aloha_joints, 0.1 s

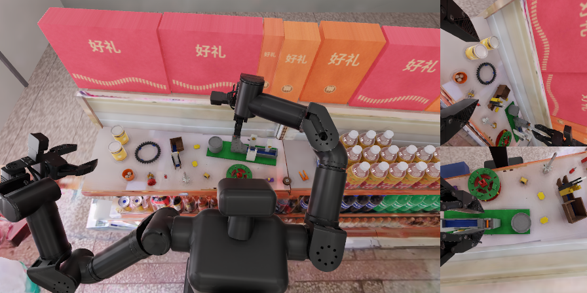R joints -127 -7 107 -80 -59 69 65, 478 13 183, 0 6 -100, 100 -9 0, 33. L joints 40 54 97 -118 23 64 -94, 266 550 276, 71 -39 -58, -49 -87 -1, 103. Camera -167 46 1088, 53 3 -85, 8 -100 1
[0.703, 0.942, 1.688, -2.057, 0.406, 1.115, -1.645, 1.00, -2.223, -0.130, 1.860, -1.388, -1.032, 1.197, 1.130, 0.32]

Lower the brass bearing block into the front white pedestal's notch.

[0.703, 0.942, 1.688, -2.057, 0.406, 1.115, -1.645, 1.00, -2.238, -0.122, 1.854, -1.389, -1.036, 1.205, 1.138, 0.30]
